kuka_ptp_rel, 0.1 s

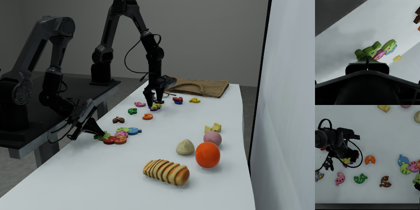R joints 77 134 -14 54 -66 69, 185 -121 23, 76 22 -62, 21 80 55, 0. L joints -16 115 -52 1 33 -1, 294 217 43, -1 0 -100, 27 96 0, 74. Camera 627 -930 459, -25 91 -34, 96 27 0

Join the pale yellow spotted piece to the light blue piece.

R: PTP_REL {A1 -0.02, A2 0.04, A3 0.08, A4 -0.07, A5 -0.08, A6 0.10}
L: PTP_REL {A1 0.05, A2 0.80, A3 -0.12, A4 0.00, A5 -0.67, A6 0.02}
L: GRIP(74.5)
